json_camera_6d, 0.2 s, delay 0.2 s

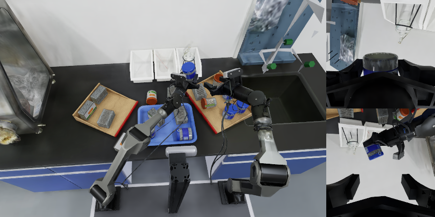R 230 -118 881, -53 -42 74, -85 33 -42, 80. L 144 -183 1088, 44 -74 51, -88 -23 41, 67. Camera 1032, -1 -55 -83
{"right": {"position": [0.230, -0.118, 0.881], "rotation": [0.070, 0.848, 0.526, -0.848, 0.328, -0.416], "gripper": 0.080}, "left": {"position": [0.144, -0.183, 1.088], "rotation": [0.183, 0.632, 0.753, -0.881, -0.235, 0.412], "gripper": 0.067}}

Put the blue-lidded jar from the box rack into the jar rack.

{"right": {"position": [0.222, -0.131, 0.922], "rotation": [-0.074, 0.966, 0.249, -0.852, 0.069, -0.520], "gripper": 0.081}, "left": {"position": [0.165, -0.162, 1.068], "rotation": [-0.103, 0.453, 0.885, -0.949, -0.311, 0.048], "gripper": 0.051}}
